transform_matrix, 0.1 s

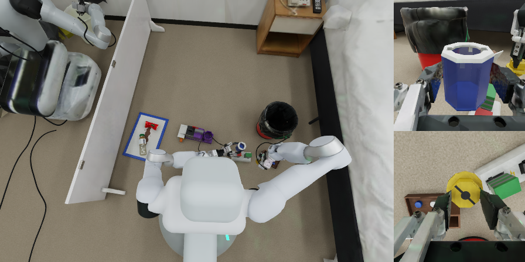R 274 -424 159, -1 1 -100, 53 85 1, 36. L 364 -277 206, 35 -93 -7, -94 -35 0, 58. Camera 29 30 1491, 32 1 -95, 5 -100 0
right matrix: -0.847 0.532 -0.009 0.274 0.532 0.847 0.015 -0.424 0.016 0.008 -1.000 0.159; gripper: 0.036
left matrix: 0.025 -0.936 0.351 0.364 -0.061 -0.352 -0.934 -0.277 0.998 0.002 -0.065 0.206; gripper: 0.058

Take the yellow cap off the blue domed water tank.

right matrix: -0.837 0.548 -0.011 0.263 0.548 0.837 0.005 -0.444 0.012 -0.002 -1.000 0.091; gripper: 0.000
left matrix: 0.024 -0.936 0.351 0.364 -0.060 -0.351 -0.934 -0.277 0.998 0.002 -0.064 0.207; gripper: 0.017
